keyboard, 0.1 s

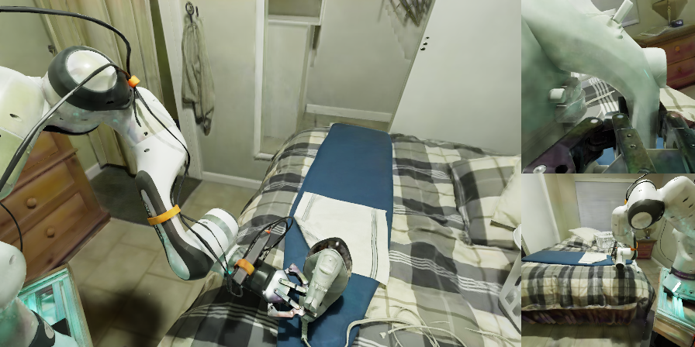R 131 583 295, 87 5 -49, -49 23 -84, 27. Camera 714, 1 59 81, 100 -2 0

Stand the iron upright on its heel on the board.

> f4 x27
